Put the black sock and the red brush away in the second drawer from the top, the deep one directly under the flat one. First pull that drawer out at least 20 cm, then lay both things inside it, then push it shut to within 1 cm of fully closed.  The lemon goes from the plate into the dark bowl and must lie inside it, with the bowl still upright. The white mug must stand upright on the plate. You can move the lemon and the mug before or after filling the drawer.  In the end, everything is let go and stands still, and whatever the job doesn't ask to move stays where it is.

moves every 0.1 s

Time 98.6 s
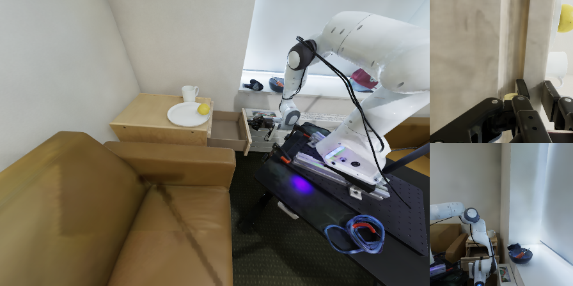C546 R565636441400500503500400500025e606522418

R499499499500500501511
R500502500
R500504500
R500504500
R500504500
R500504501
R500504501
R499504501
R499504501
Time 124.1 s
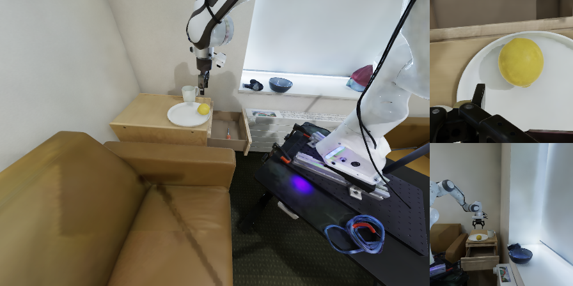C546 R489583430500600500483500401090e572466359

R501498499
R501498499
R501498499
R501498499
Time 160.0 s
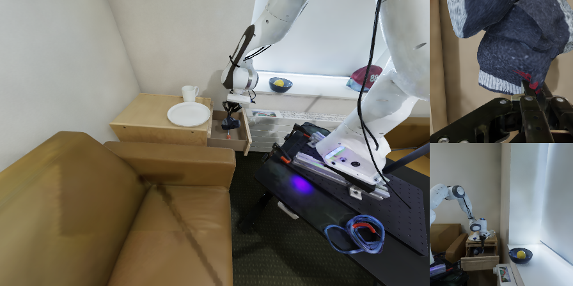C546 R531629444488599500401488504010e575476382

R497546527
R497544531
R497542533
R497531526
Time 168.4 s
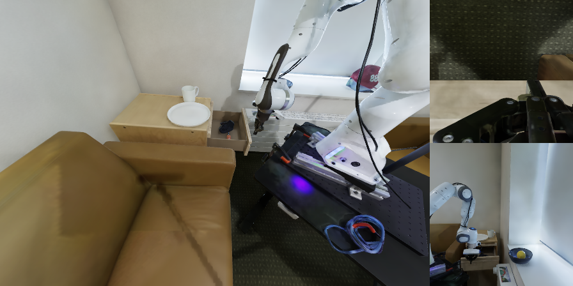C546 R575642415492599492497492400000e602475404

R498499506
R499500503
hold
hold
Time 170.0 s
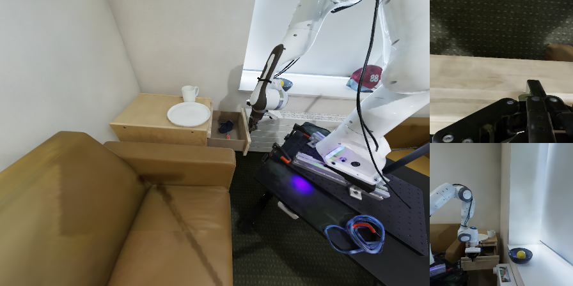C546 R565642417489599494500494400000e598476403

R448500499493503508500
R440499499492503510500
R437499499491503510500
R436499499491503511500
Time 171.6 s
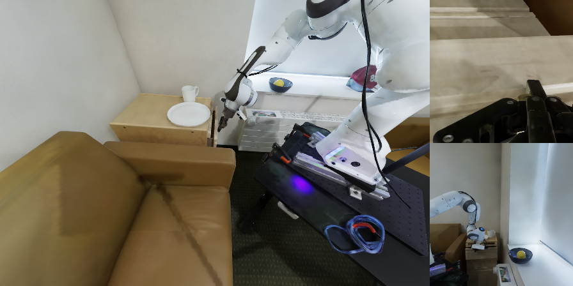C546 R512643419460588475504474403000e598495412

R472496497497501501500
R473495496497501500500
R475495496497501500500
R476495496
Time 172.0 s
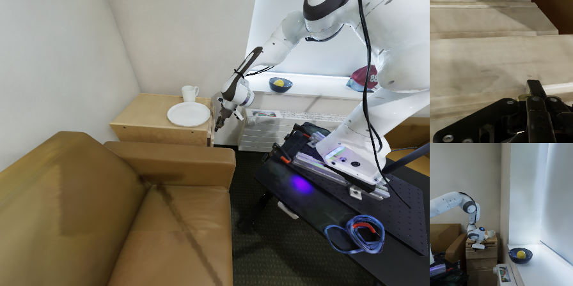C546 R508643419459588475504474403000e596496411

R479495496
R480496496
R481496496
R482496496
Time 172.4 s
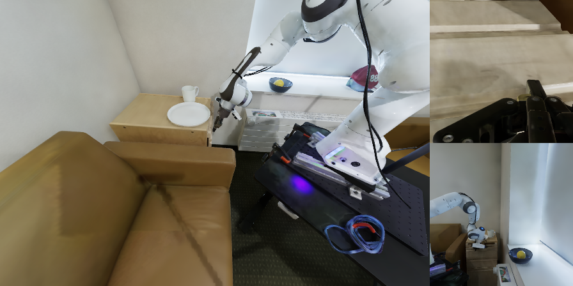C546 R505643419459588475505474404000e594497410

R483496496
R484496496
R486496496
R488496496
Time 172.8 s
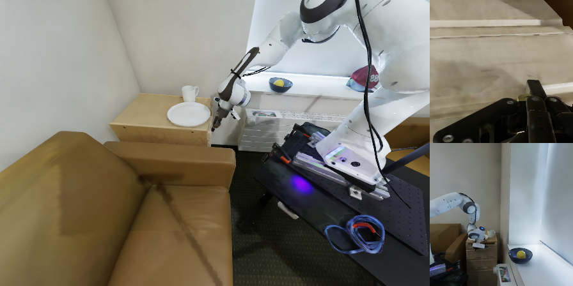C546 R503643419459588475505474404000e593498410

R490496496
R490495496
R490495496
R490495496
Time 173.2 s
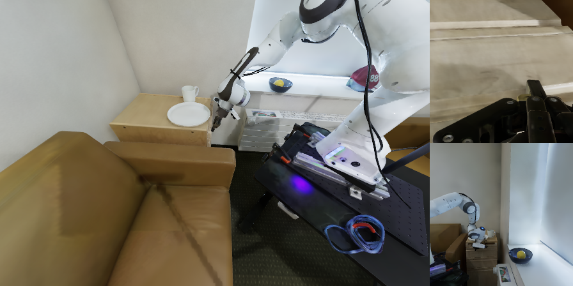C546 R503644419460588473504473404000e592498410

R491495496
R491494496
R491494496
R503493496
R515491496
R526483495
R538476495
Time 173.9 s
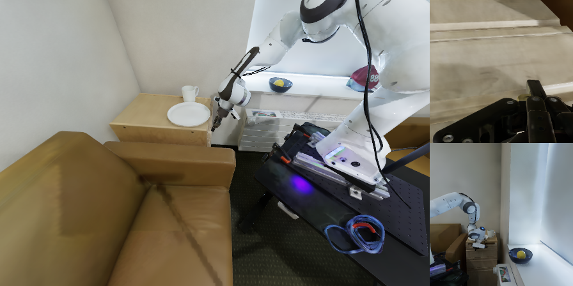C546 R504643419459587473503472404000e594496410

R538454494
R535435493
R527419493502498499540
R523434490502498498540
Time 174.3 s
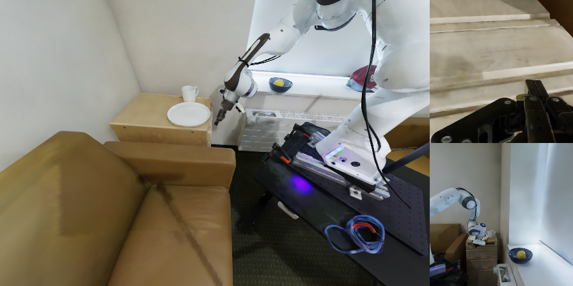C546 R508628421457586474503472404008e601485410

R523432488501499496540
R522430489501502492532
R519422493502505490524
R515417497503507488515
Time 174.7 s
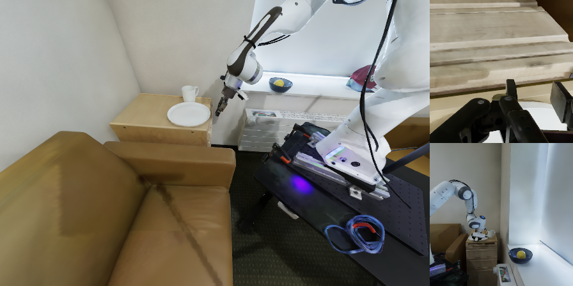C546 R508609422460589476501474403042e603469401

R513415500505508486506
R508424503505508487500
R503433507505508487500
R497449511505507489500
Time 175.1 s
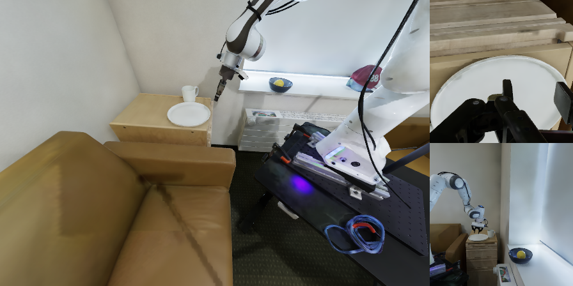C546 R506586424469593483491479403046e602455385

R491462517504507490500
R483475521503506491500
R477483524502506491500
R471490526502506491500
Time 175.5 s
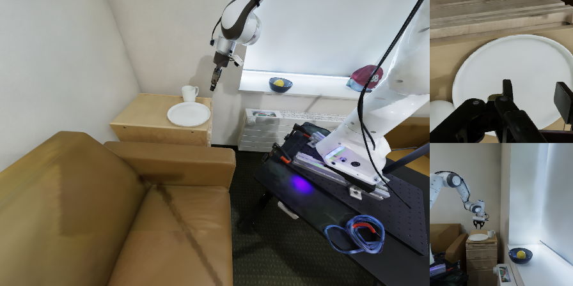C546 R499576430476596490484485402046e598453380

R465496527502506492500
R461502528502505492500
R460506529501505492500
R459507530501505492500
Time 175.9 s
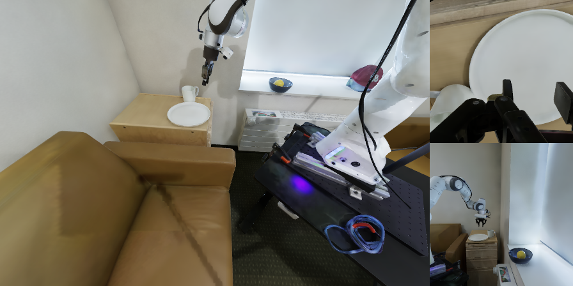C546 R489573437483598494478490403046e590459382

R458507531502506492500
R457506532502506492500
R457506532502505492500
R456506532502505492500
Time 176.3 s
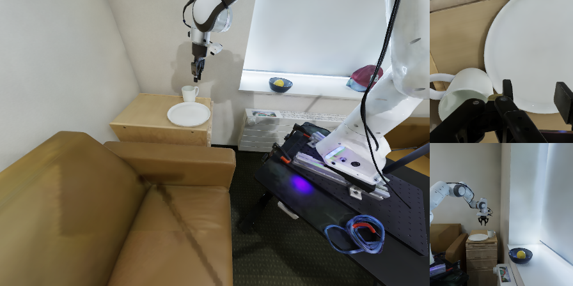C546 R477572445490599498472495404046e580472384

R458507532502505493500
R467508525501504495500
R470510523501503496500
R476510520501502497500
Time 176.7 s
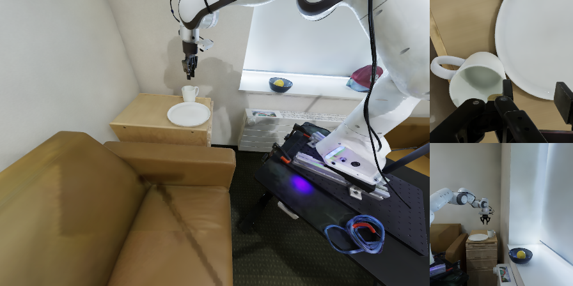C546 R468571451496600499468498405046e571489386

R481509517501502497500
R482507515504502501500
R483500514504502504500
R490498509503501503500
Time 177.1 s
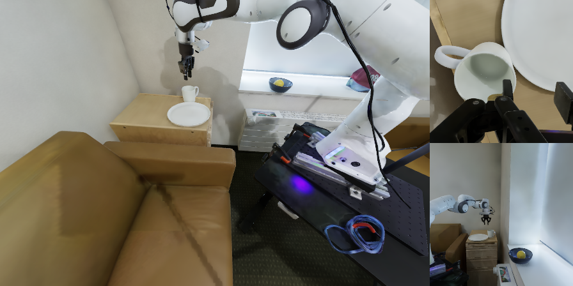C546 R463573454496600502466501406046e566506387

R497501505
R501504503
R503506502
R504507501
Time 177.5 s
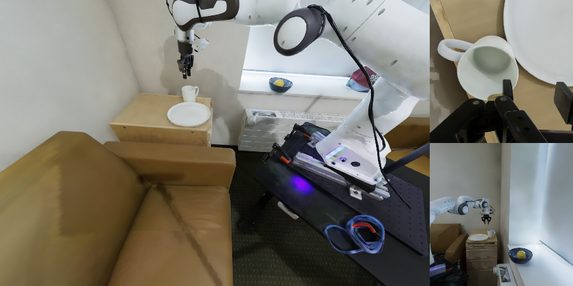C546 R462572455495600504465502406046e566510387

R503507501
R502505500
R501502500
hold
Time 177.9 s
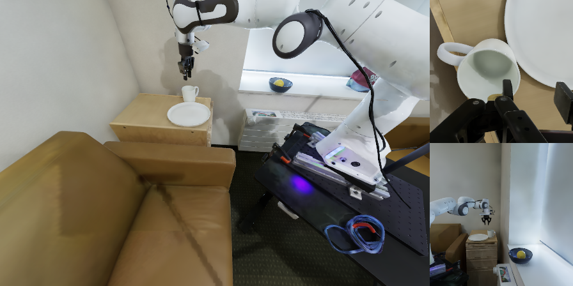C546 R463574455496600503465502406046e566511387

R501498499
R501498499
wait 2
R497504502500499503500
R498511501502499506500
R495522503504500512500e517426501
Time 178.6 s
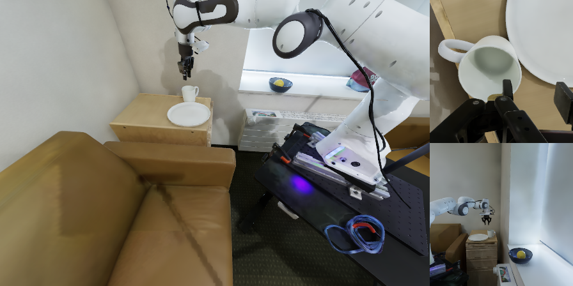C546 R461574457493600505465502406046e566510387

R494535503506500517500e522415502
R497544500507500521500e524417503
R506554491504500517500e520436504
R523566475498500507500e516450502
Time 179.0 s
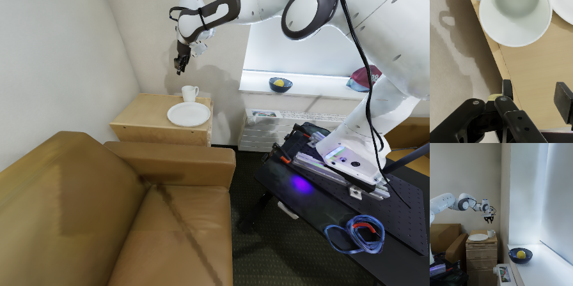C546 R451572467470593519463507407046e569499388

R532575464493499499500
R530560463493499496500
R513533477496500502500
R502512488498500505500
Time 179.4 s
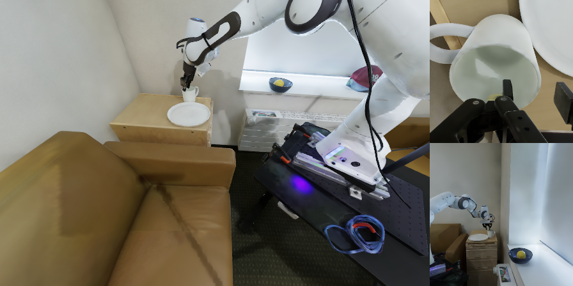C546 R457593460473595515465504407046e570496389

R498509493499500505500
R497511495498500504500
R495513495498500503500
R493514496498500504500
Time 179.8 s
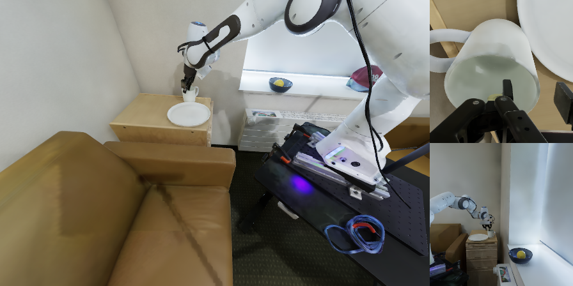C546 R458596460473595515464504407046e570497389

R492512497499500504500
R490510499499500504500
R489509500499500504500
R488509500499500504500
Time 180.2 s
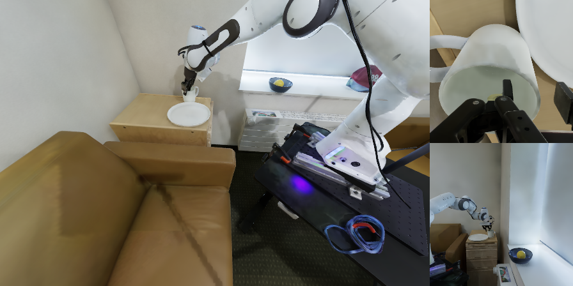C546 R458599460473595514464504407046e570499389

R488510500499500504500
R488508499499500504500
R489506499499500504500
R489504499499500504500
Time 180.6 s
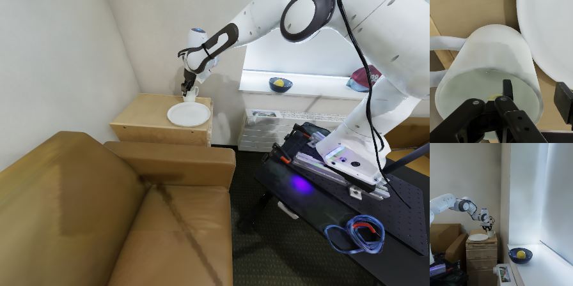C546 R457601460472595514464504407046e569501389

R490502498499500504500
R491502498499500503500
R491501498499500503500
R492501497499500503500
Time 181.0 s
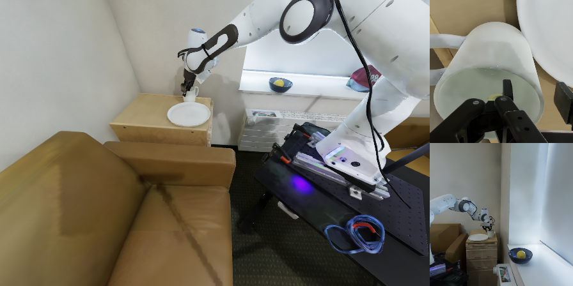C546 R456601460471595514464503407046e569503389

R493501497499500503460
R495501499500499502460
R497501500500499501460
R499500501500500501468
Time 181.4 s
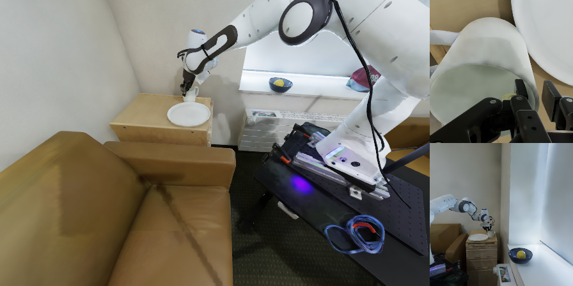C546 R455602459470594513464502407019e569504389

R499500501500500501477
R500500500500500500487
R501500499500500500492
R501500499500500500492
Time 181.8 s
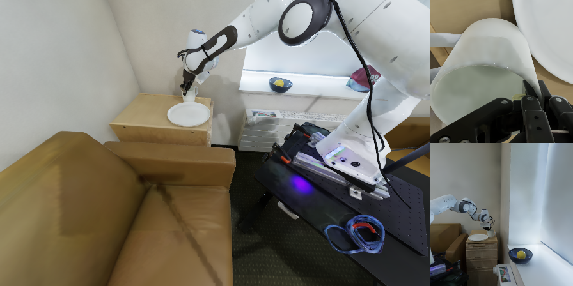C546 R455601460469594514464502407008e569504390

R501500499500500500492
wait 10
R502500499
R502501499
R502501499
R502500499
R502501499
hold
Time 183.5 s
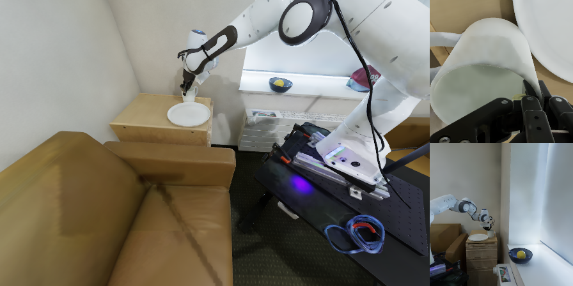C546 R454601460469594514464502407008e569503390

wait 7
R501488499
R501475499
R501459497
R500443495
R500441482
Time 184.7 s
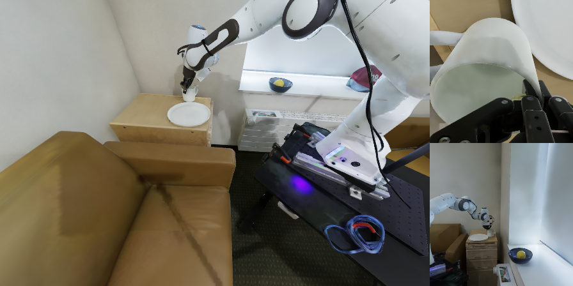C546 R455596459469594513465502406008e570498389

R502445472
R505461462
R507475455
R506483454502502501493
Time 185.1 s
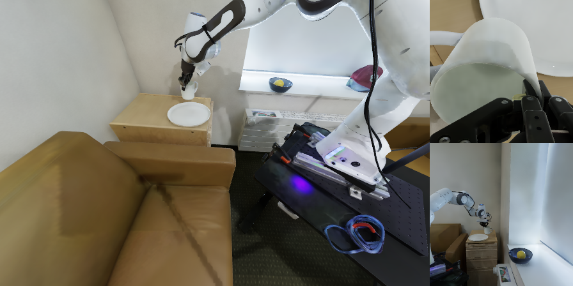C546 R456588447471595511467500406008e572485385

R506486455502503502493
R506485458503503502493
R506483461504503502493
R505481463505503502493
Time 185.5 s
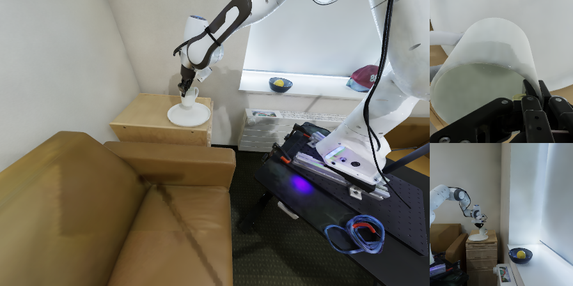C546 R459590430471595509467499406008e572477379

R504480463505503503493
R502487468505503503493
R500493474505503503493
R497492488505502503493
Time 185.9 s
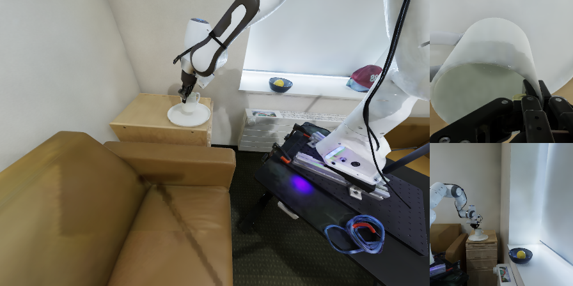C546 R463592417472596509466499406008e573471373

R494497499505502503493
R490499507505502504493
R488499512505502504493
R484500512505502504493
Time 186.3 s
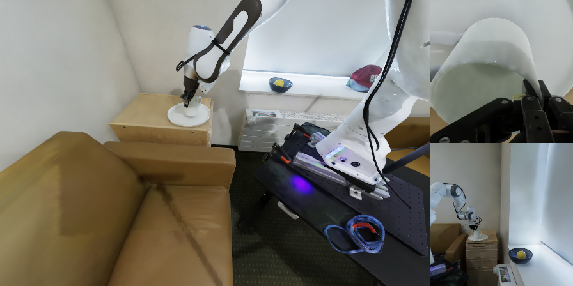C546 R466596414473596509465499406008e573471372

R481500512505502504493
R479499512505501504493
R478498513505501505493
R477498513505501505493
